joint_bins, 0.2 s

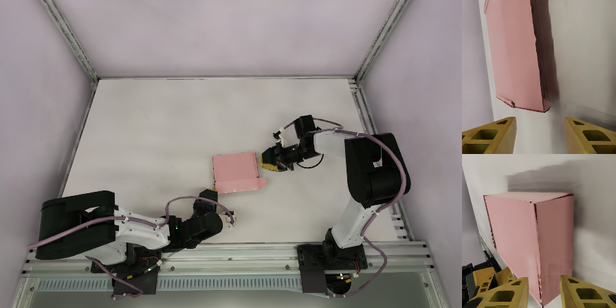R joints 10 104 53 -27 -53 15, 296 -118 52, -2 82 -58, 0 -58 -82, 21. L joints -77 88 19 23 -46 48, 181 51 42, 80 -32 -50, -50 9 -86, 34. Camera -112 -3 852, 49 -1 -87, -1 -100 0

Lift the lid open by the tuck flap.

128 128 128 128 128 128 59 128 128 127 129 128 129 93
